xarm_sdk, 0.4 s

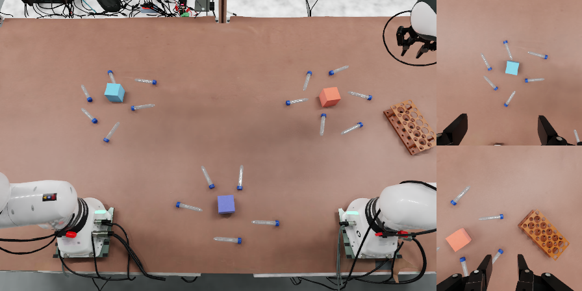R 470 -583 370, 4 -25 -97, -40 -89 21, 36. L 537 498 500, -6 1 -100, 8 -100 -2, 89. Camera -91 18 1045, 35 1 -94, 0 -100 -1
right.set_servo_cartesian([469.9, -583.2, 369.9, 167.6, -7.7, -22.6])
right.set_gripper_position(346)
left.set_servo_cartesian([536.9, 498.2, 499.9, -179.0, 3.5, 4.5])
left.set_gripper_position(847)

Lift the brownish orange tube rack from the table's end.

right.set_servo_cartesian([446.2, -598.3, 320.8, 165.0, -15.3, -29.0])
right.set_gripper_position(344)
